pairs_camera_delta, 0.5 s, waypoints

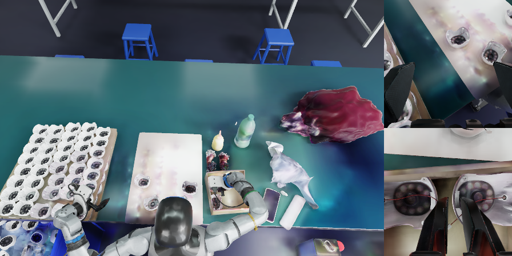R 119 309 1162, -49 49 72, -5 -84 54, 13. L -382 276 954, 42 -24 87, 85 43 -30, 82. Camera 1180, 2 -57 -82

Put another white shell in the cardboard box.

R: position x=-1 y=-31 z=-42 rotation rx=-0.1 ry=-0.6 rz=+0.8 grip=-1 | L: position x=+0 y=+0 z=+0
